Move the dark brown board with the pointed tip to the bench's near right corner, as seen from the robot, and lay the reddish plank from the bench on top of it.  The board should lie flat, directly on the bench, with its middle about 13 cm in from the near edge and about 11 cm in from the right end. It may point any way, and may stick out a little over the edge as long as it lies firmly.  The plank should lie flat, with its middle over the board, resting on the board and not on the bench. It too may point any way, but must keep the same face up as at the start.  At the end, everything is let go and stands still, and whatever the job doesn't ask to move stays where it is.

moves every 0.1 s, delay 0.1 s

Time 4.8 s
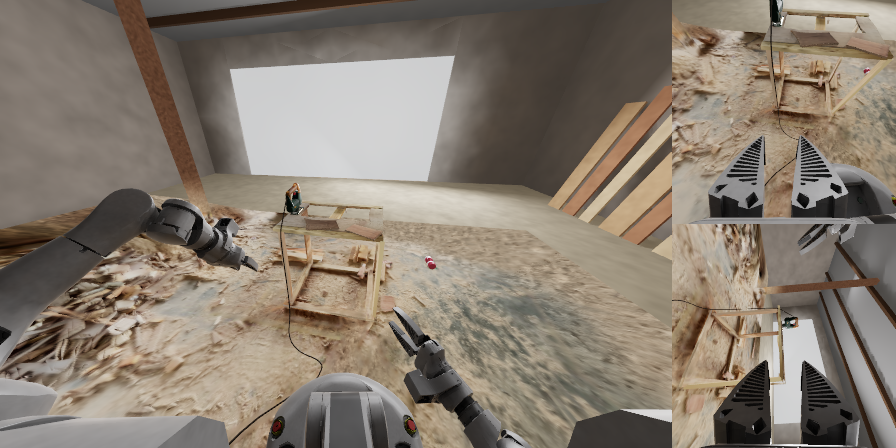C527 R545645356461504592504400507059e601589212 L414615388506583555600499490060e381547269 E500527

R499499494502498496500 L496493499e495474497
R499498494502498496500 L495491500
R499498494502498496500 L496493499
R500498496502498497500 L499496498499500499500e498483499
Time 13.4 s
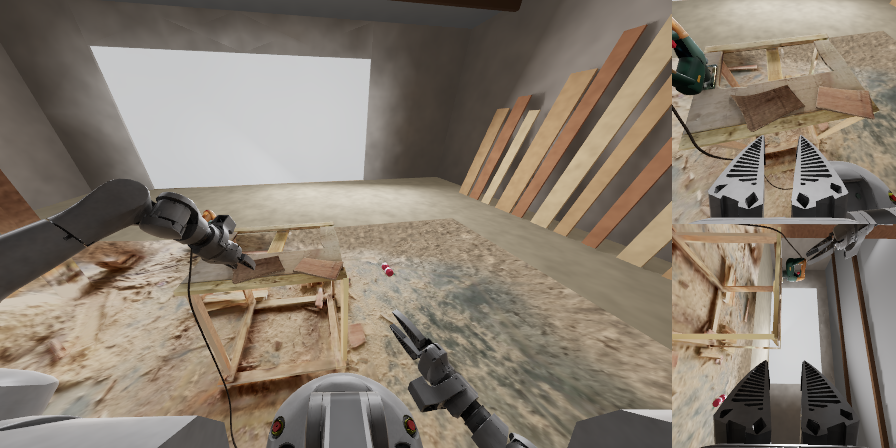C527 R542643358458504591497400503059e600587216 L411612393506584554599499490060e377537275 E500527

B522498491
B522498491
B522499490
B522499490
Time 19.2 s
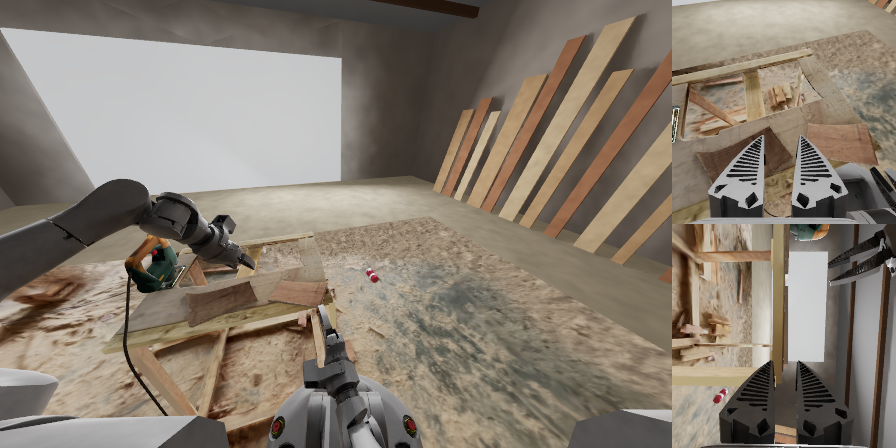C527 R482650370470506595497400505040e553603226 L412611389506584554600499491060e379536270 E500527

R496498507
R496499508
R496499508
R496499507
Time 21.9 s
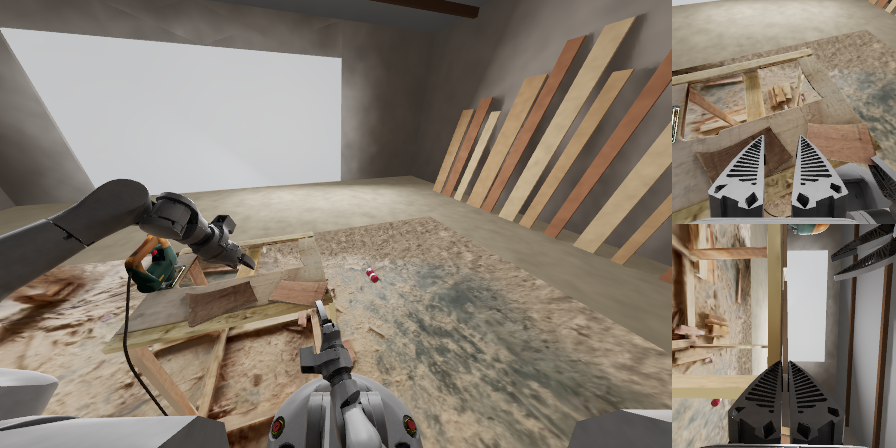C527 R479649377471506595498400505009e549603232 L412611389506584554600499491060e379536270 E500527

R501501499500500500491
R500501499500500500491
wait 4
R500495499 L486505499499492500500
R500489499 L472510499499484500500
R501485499 L464513499499481500500
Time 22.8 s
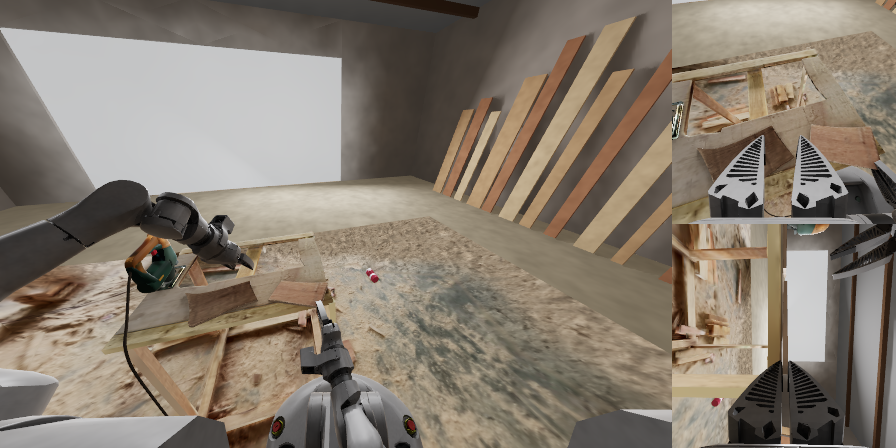C527 R480648376471506595499400506009e550603231 L407612389500584554600499501060e379536270 E500527

R501484499 L465514498498481500500
R501485500 L465513498498480499500
R501485501 L466512499498480499500e500476505
R504485505501497499491 L460504502499480500500
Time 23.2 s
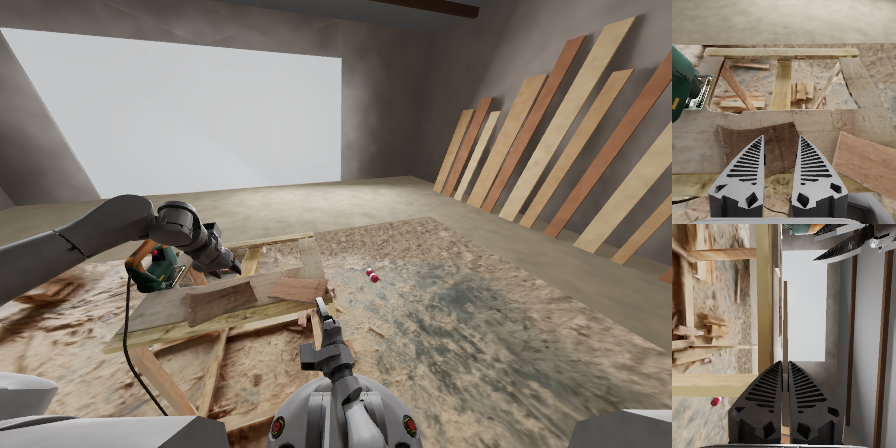C527 R480643376471506595499400506009e554604230 L394623384488588546596499528060e379533271 E500527

R507485508501495500491 L458491510502480501500
R512488514501491500491 L460488513503480501500
R515490519501489500491 L460486516504479501500
R517491522502488499491 L458485517504477500500
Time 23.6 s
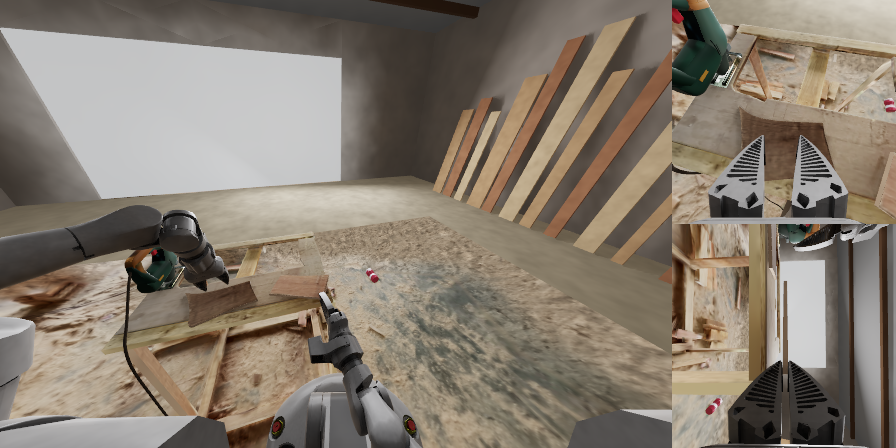C527 R485640380461507592498400507009e564604233 L380629382477589539587501550060e380523276 E500527

R516492522502487500491 L455486517504475500500e509469526
R517491522502487500491 L452487518504474501500e513471530
R517491522502488499491 L450487519504473501500e516475532
R517491523502488499491 L451486520504474501500e518481532
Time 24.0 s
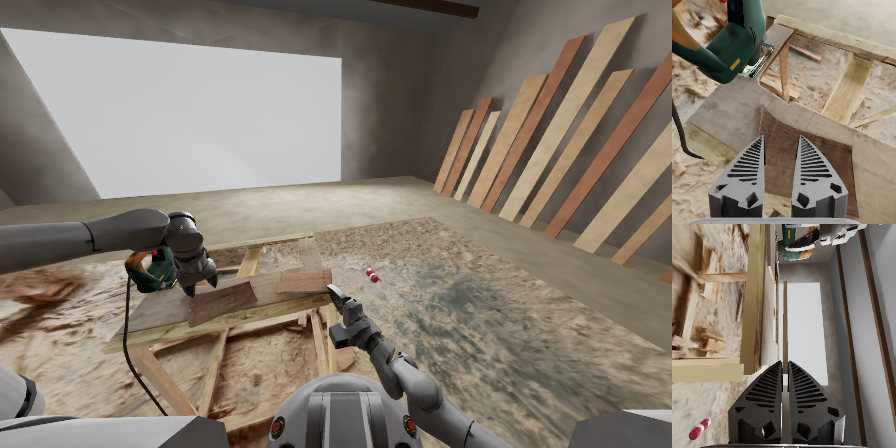C527 R491638388445506583498400506009e577604244 L365633379466590528567502574060e383517285 E500527

R517491522501489500491 L463486520503480501500
R512492516501493499491 L482496510501490501500
R510492515502493499491 L487509502499493501500
R510493515501492500491 L489515499499493500500
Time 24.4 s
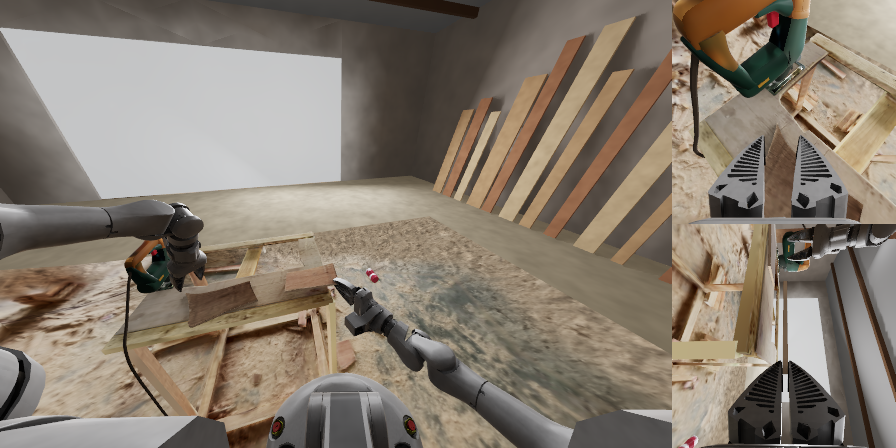C527 R496637393435506576497400505009e584602255 L354631384460589523551501586060e388514294 E500527

R511493516501493500491 L489515499499493500500e512500517
R506494510501496500491 L495509500500496500500e509496512
R502495505 L499501507
R499496501 L502504505
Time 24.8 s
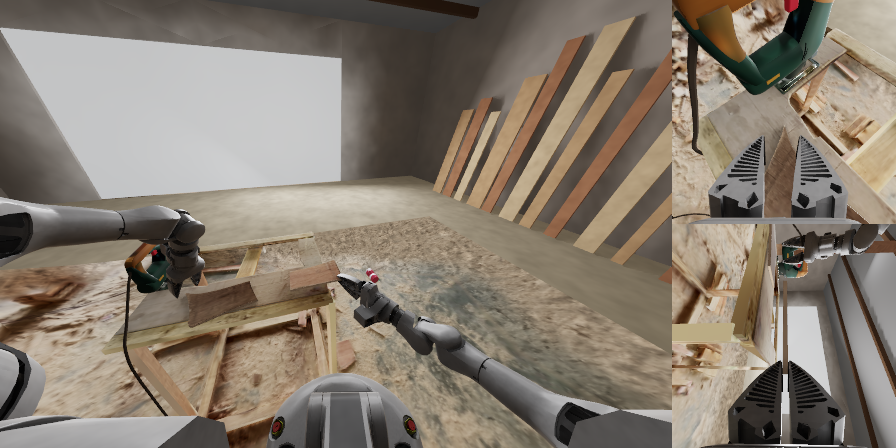C527 R499636397431505572497400504009e586600262 L351635383458589520545501589060e391514298 E500527

R499497501 L501509501
R499497501 L501509500
R499496501 L501508499
R499497500 L501507499
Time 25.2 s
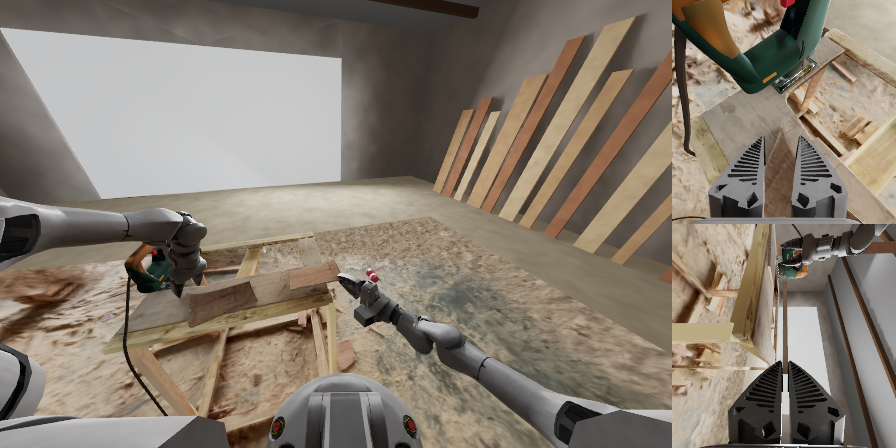C527 R499636397431505572497400504009e586600262 L351638384458589520545501589060e392515300 E500527

R499498500 L501506499e505499505
L501506499e505498506
L501501505
L501500504
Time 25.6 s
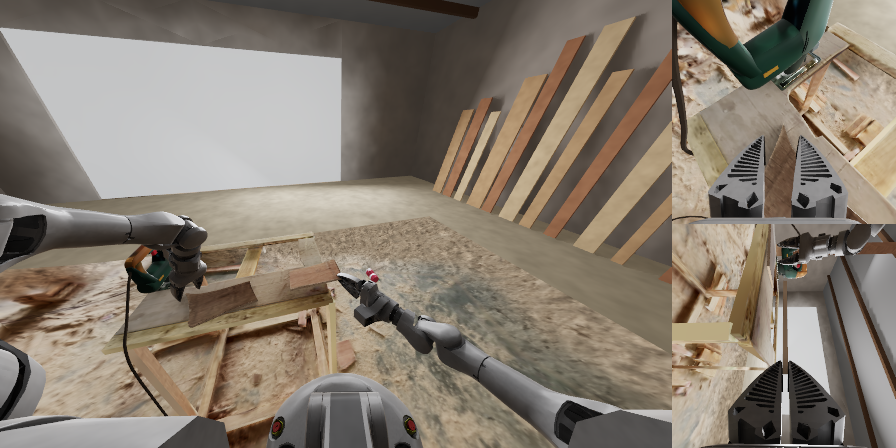C527 R499635397431505572497400504009e586600262 L351640383458589520545501589060e393515301 E500527

hold
hold
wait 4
L500503500
L501505500
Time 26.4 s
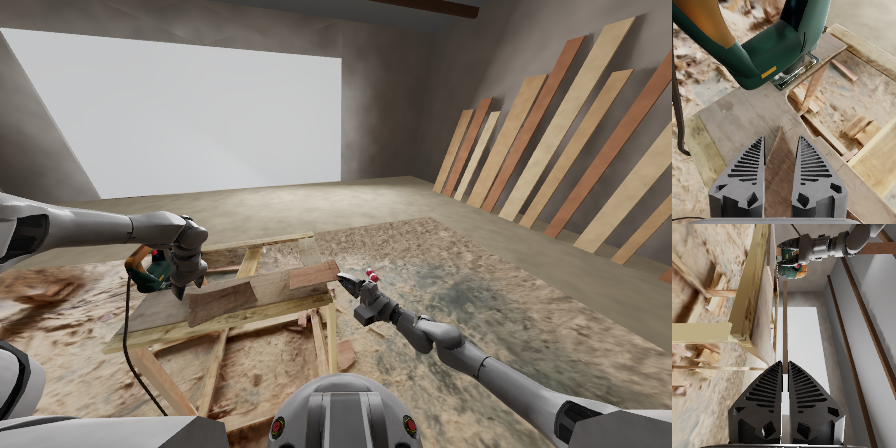C527 R499635397431505572497400504009e586600262 L351641383458589520545501589060e393515301 E500527

L501504500
L500504500
L500505500
L500504500
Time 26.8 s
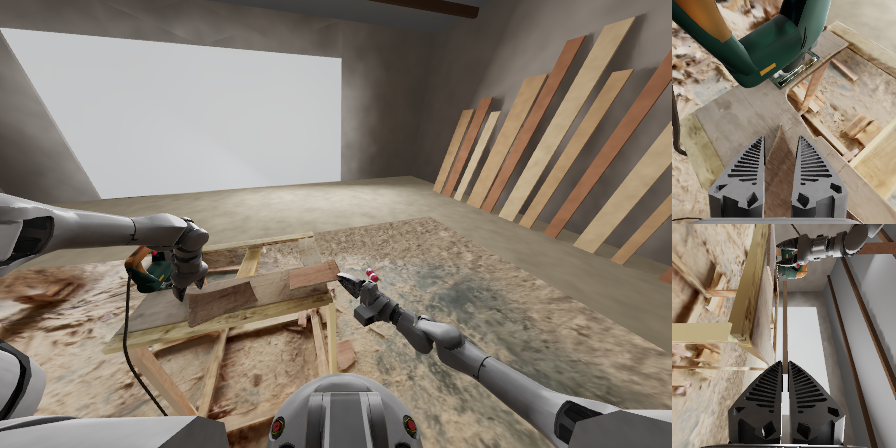C527 R499635397431505572497400504009e586600262 L351643383458589520545501589060e394516302 E500527

L500503500
L501503500
L501503500
L500502500
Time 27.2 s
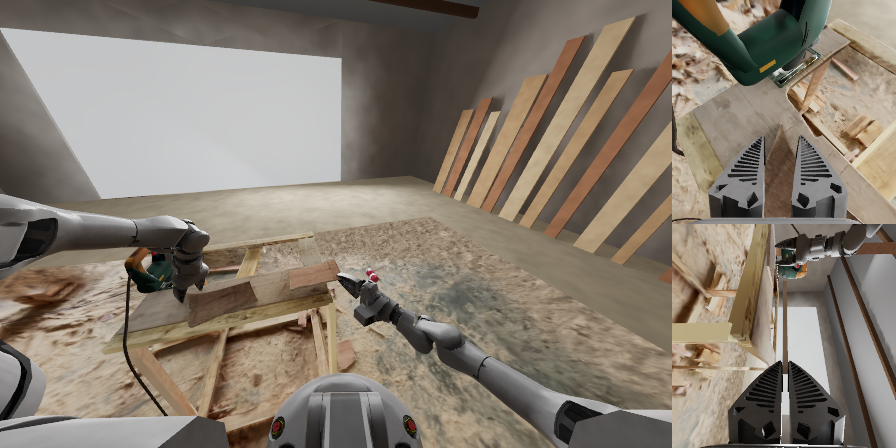C527 R499635397431505572497400504009e586600262 L351644383458589520545501589060e394517303 E500527

L500502500
L501502501
L501502501
L500502500
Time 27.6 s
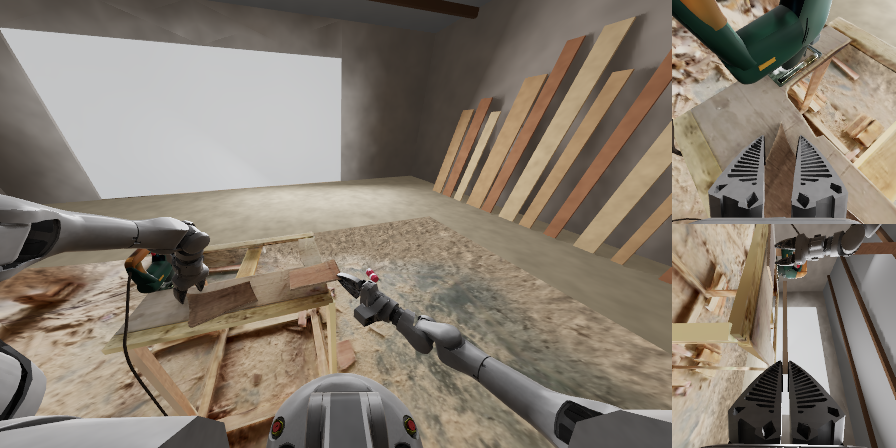C527 R499635397431505572497400504009e586600262 L351645383458589520545501589060e394517303 E500527

L500502500
L500500500
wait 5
L500499500500500500492
L500499500500500500492
L500499500500500500484
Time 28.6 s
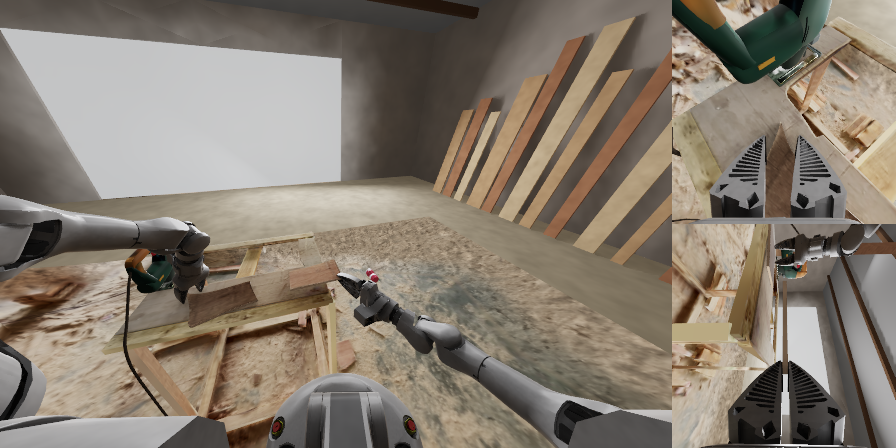C527 R499635397431505572497400504009e586600262 L351645383458589520545501589051e394518303 E500527

L500499500500500500484
L500499500500500500484
L500499500500500500484
L501500500500500500484
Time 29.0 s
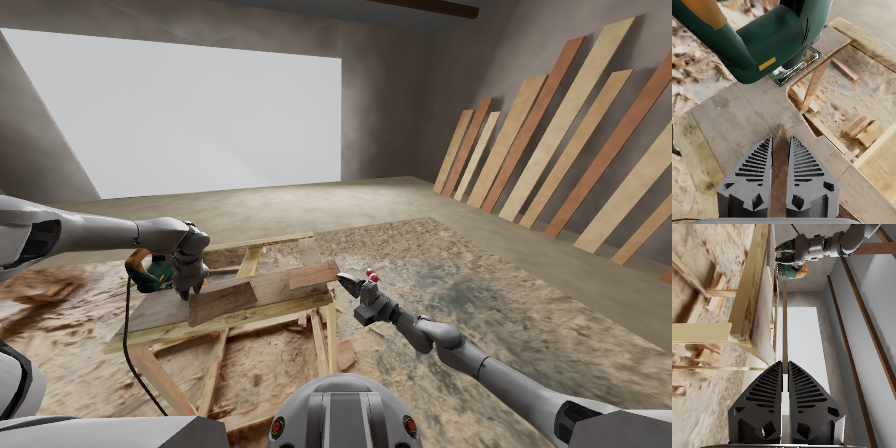C527 R499635397431505572497400504009e586600262 L351645383458589520545501589030e394517303 E500527

L500500500500500500492
L500500500500500500492
L500500500500500500492
hold
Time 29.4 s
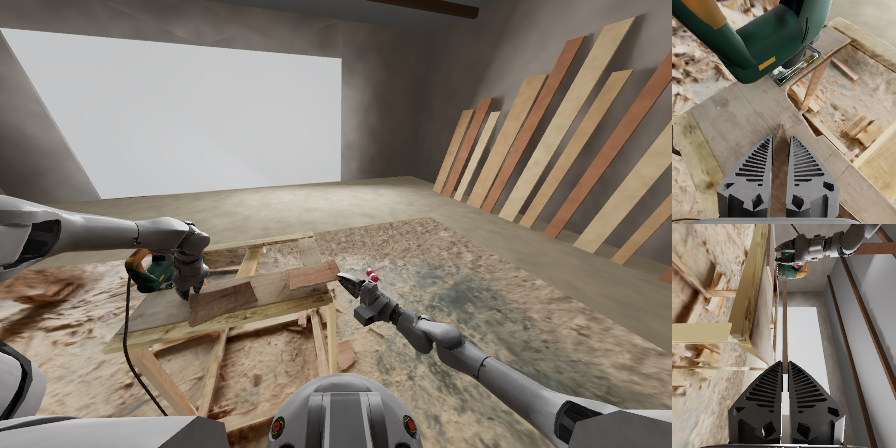C526 R499635397431505572497400504009e586600262 L351645383458589520545501589030e394517303 E500527

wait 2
L500494500
L500488500
L504484503
L508483505500502500490
L519488512500505500490
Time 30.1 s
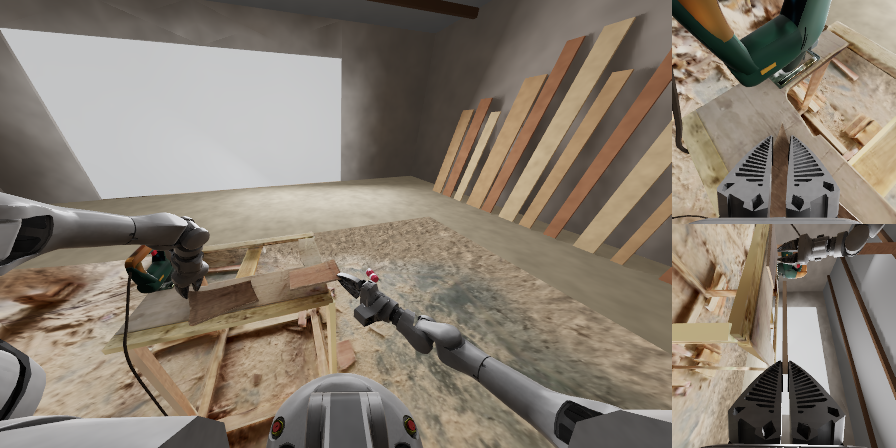C527 R499635397431505572497400504009e586600262 L353640384459589520546501589029e394515302 E500527

L528493517500506500490
L520496512500504501490
L521498511500504500490
L527499515500506500490
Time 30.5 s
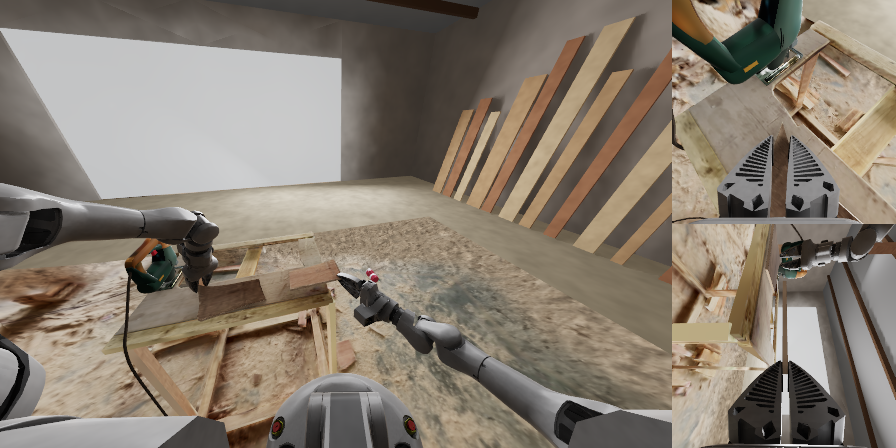C526 R499635397431505572497400504009e586600262 L361638389460589522551501586029e396514304 E500527

L528500515500506500490
L530502514500506500490
L533501516500506500490
L529501514500505500490
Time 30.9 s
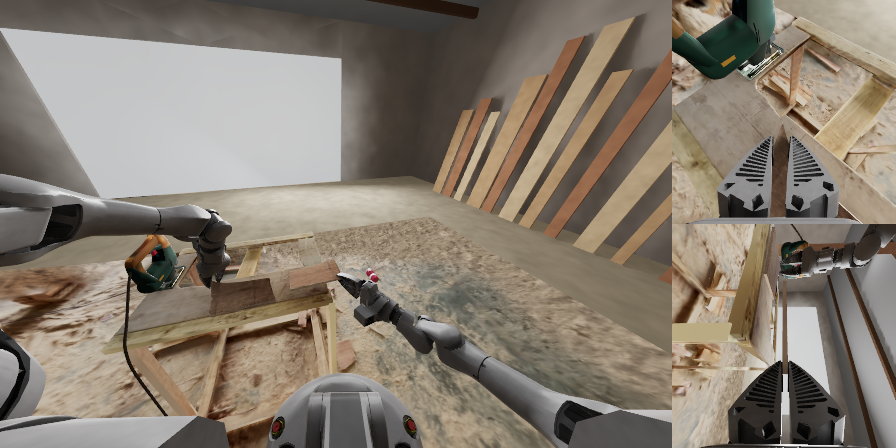C526 R499635397431505572497400504009e586600262 L373638395462589526558501581028e400513308 E500527

L529501514500505500490
L531502515500506500490
L528501513500505500490
L529501513500505499490
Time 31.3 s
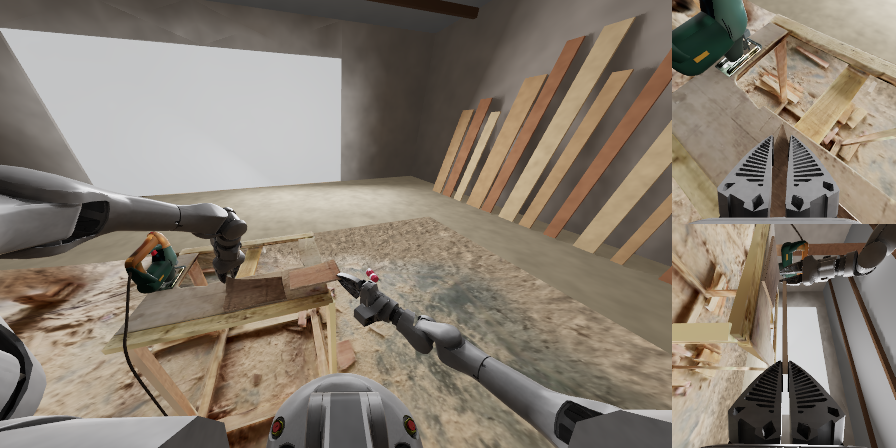C526 R499635397431505572497400504009e586600262 L384638401464589529564501577028e404514312 E500527

L532501515500506499490
L529502514500505500490
L530502514500505500490
L534502515500506499490
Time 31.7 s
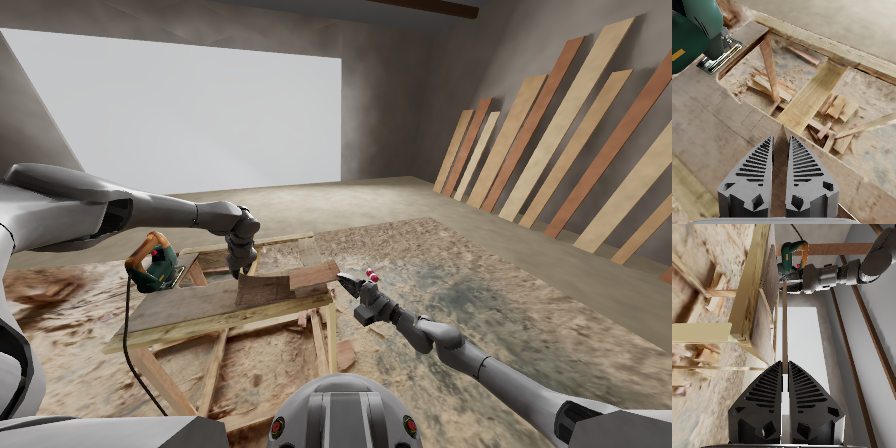C526 R499635397431505572497400504009e586600262 L395638407466589531569501572028e410514316 E500527

L530502512500506499490
L530502512500505499490
L533501515500506500490
L531501513500506500490
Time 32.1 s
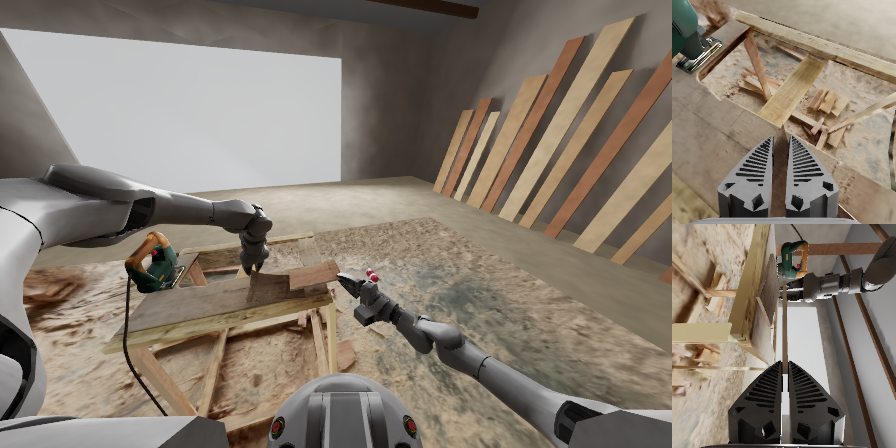C526 R499635397431505572497400504009e586600262 L407638413468589534574501567027e416515319 E500527

L531502513500506499490
L534502515500506499490
L531502513500505499490
L531503512500505500490
